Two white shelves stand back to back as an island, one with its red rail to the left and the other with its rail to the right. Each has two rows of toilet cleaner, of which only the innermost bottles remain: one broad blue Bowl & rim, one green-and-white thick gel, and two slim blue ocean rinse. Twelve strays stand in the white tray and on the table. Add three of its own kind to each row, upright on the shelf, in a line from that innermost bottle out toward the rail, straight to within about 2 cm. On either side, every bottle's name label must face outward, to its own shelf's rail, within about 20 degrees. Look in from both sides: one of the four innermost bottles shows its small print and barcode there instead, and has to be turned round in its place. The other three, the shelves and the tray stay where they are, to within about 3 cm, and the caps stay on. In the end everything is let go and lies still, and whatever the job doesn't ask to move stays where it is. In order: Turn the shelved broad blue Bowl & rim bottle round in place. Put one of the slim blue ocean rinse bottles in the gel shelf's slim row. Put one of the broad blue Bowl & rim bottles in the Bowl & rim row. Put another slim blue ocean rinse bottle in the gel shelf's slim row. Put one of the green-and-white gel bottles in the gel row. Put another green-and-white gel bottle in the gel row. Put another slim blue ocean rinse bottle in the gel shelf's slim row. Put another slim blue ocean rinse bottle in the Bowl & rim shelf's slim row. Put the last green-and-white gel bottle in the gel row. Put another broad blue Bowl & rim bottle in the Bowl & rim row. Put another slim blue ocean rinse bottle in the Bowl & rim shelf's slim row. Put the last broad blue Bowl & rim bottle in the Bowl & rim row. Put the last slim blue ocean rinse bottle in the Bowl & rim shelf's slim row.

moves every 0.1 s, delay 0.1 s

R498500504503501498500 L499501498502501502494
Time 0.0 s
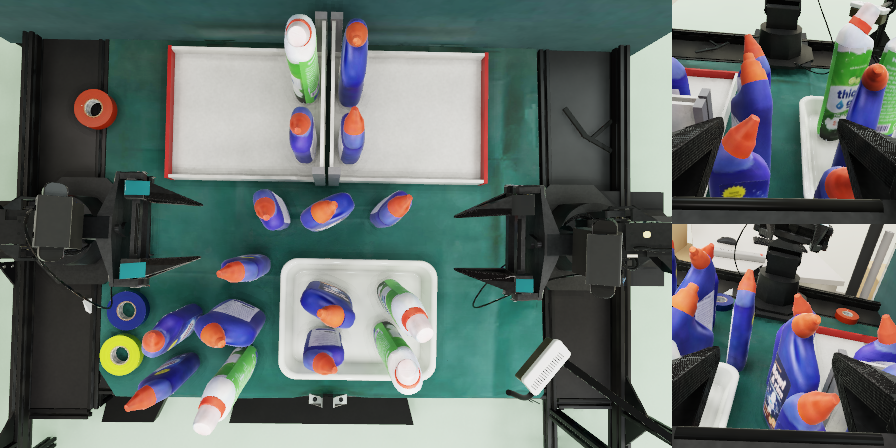C588 R540646247400502497497487599067 L455649251600505500500493400067

R496501508506503496500 L499501495504502503494
R490500520513506490500 L497501489509505507500
R485497528519508486500 L496500483514508510500
R481496538525509480500 L494498477519513514500
R480496543528508475500 L492497473523516517500
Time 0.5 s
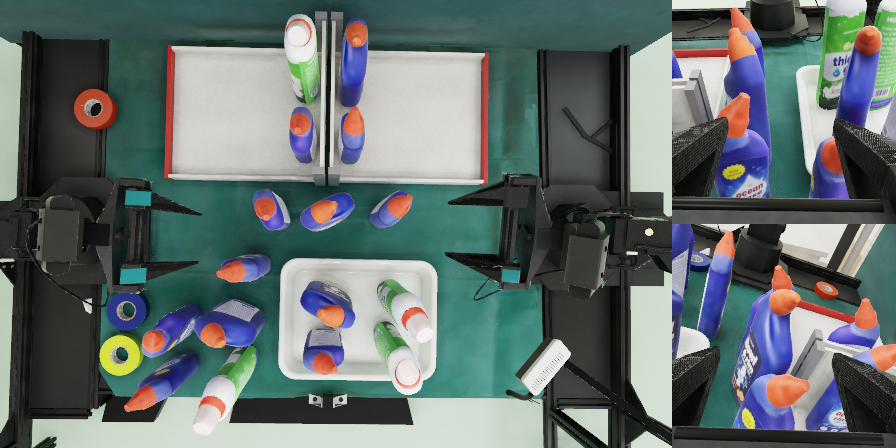C588 R537648255402520507500466594067 L453653246598521493491508401062

R479496546527505471500 L489497471525520519500
R479496548524503470500 L488497471526522519500
R480496548520500468500 L487498471526524520500
R480495549519497467500 L486499470526526520500
R480495553516493465500 L484499471527528520500
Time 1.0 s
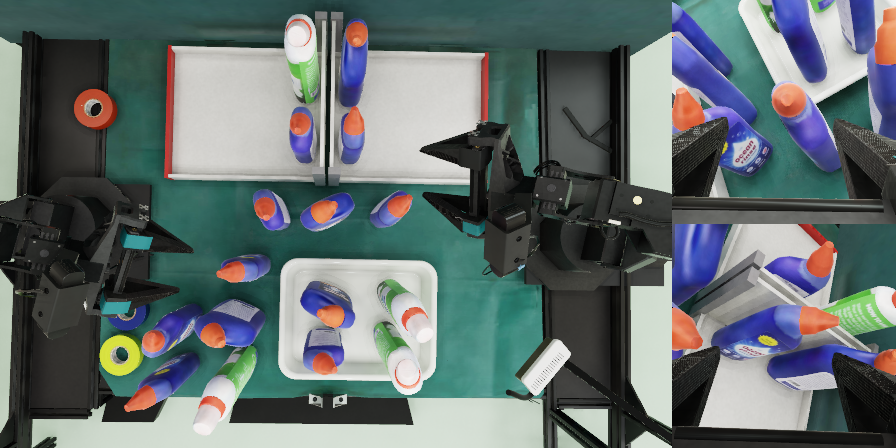C588 R529650274420556523478438575067 L448655235582553479456536418062

R479494556513490464500 L483499472527530519500
R478494561508485465500 L482499471527533519500
R478493563504481465500 L482500472526535520500
R479493563500477470500 L482500471526537521500
R480493560497474475500 L481501470525538521500
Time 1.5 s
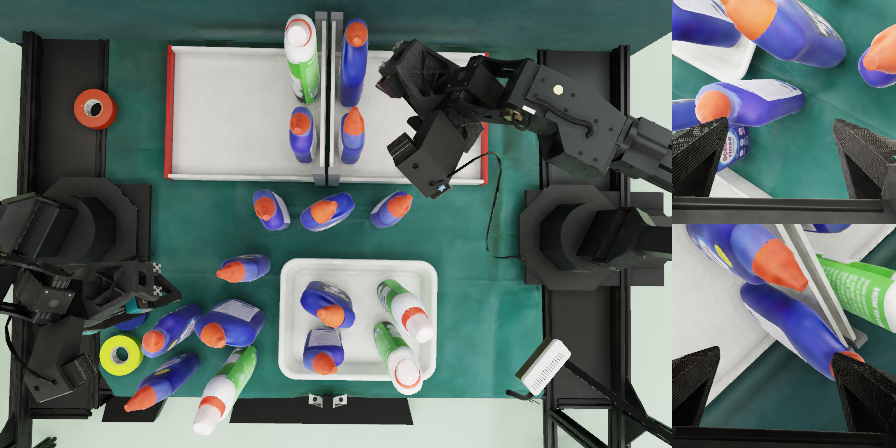C588 R519652299458589519428455552067 L439658223546585475413539471062

R483493556495472482500 L481502469524538520500
R486494552494472487500 L482502470522537520500
R490493543496476493500 L485501475518532517500
R493493534498479497500 L488500479514526514500
R496489521500485500500 L492498485509518509500
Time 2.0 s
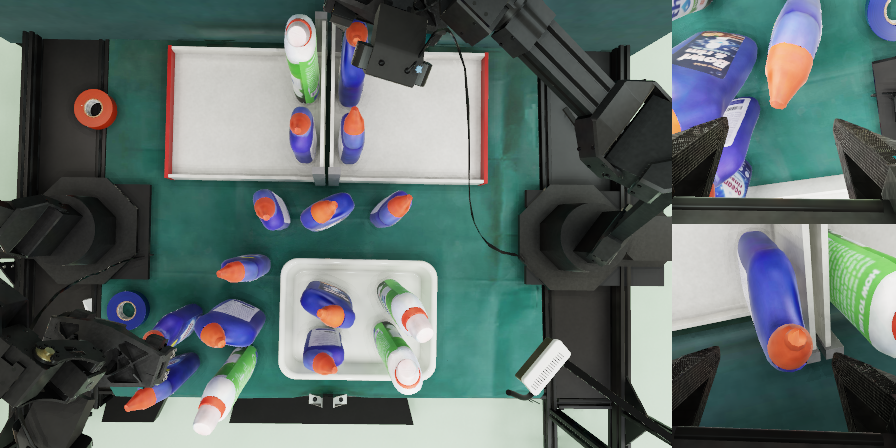C588 R511655324480598497403481514067 L431662211504600496407505536062

R499488513500490502500 L495496489505512506500
R500486506501495503500 L497494494502506502500
R502485503501498503500 L498494496
R502484500502499503500 L499494497
R503483500502500503500 L500493498
